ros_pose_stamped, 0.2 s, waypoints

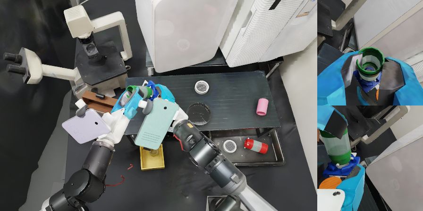R 371 -44 264, 80 39 -45, 59 -44 68, 63. L 365 26 314, 93 -29 -23, -4 -69 72, 33. Camera 57 -44 910, 40 -2 -92, -5 -100 0
right_pose: {position: {x: 0.3710, y: -0.0441, z: 0.2639}, orientation: {x: 0.675, y: 0.519, z: 0.513, w: 0.105}}
right_gripper: {position: 0.0629}
left_pose: {position: {x: 0.3647, y: 0.0258, z: 0.3138}, orientation: {x: 0.758, y: 0.204, z: 0.522, w: 0.335}}
left_gripper: {position: 0.0331}

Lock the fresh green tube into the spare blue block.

right_pose: {position: {x: 0.3710, y: -0.0441, z: 0.2639}, orientation: {x: 0.676, y: 0.518, z: 0.513, w: 0.104}}
right_gripper: {position: 0.0218}
left_pose: {position: {x: 0.3662, y: 0.0253, z: 0.3125}, orientation: {x: 0.758, y: 0.212, z: 0.517, w: 0.336}}
left_gripper: {position: 0.0000}
